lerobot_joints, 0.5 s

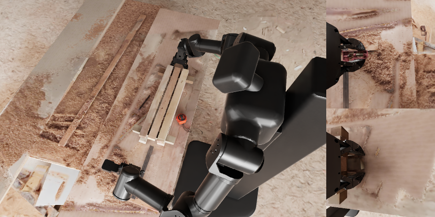R joints -14 -42 8 -51 -131 21 -62, 362 -528 13, 6 4 -100, -100 1 -6, 68. L joints -20 33 -21 -83 74 69 43, 422 299 48, 22 6 -97, 1 -100 -6, 34. Camera 145 522 1329, 15 -48 -86, -95 -30 0
{"right_j1.pos": -14.1, "right_j2.pos": -41.9, "right_j3.pos": 7.7, "right_j4.pos": -50.7, "right_j5.pos": -130.8, "right_j6.pos": 20.5, "right_j7.pos": -61.7, "right_grip.pos": 64, "left_j1.pos": -19.6, "left_j2.pos": 33.1, "left_j3.pos": -21.1, "left_j4.pos": -82.7, "left_j5.pos": 73.9, "left_j6.pos": 69.2, "left_j7.pos": 43.1, "left_grip.pos": 32}

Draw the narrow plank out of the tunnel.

{"right_j1.pos": -13.4, "right_j2.pos": -42.3, "right_j3.pos": 7.2, "right_j4.pos": -52.1, "right_j5.pos": -131.2, "right_j6.pos": 20.3, "right_j7.pos": -62.3, "right_grip.pos": 0, "left_j1.pos": -29.4, "left_j2.pos": 36.3, "left_j3.pos": -37.2, "left_j4.pos": -82.0, "left_j5.pos": 62.6, "left_j6.pos": 73.6, "left_j7.pos": 24.6, "left_grip.pos": 0}
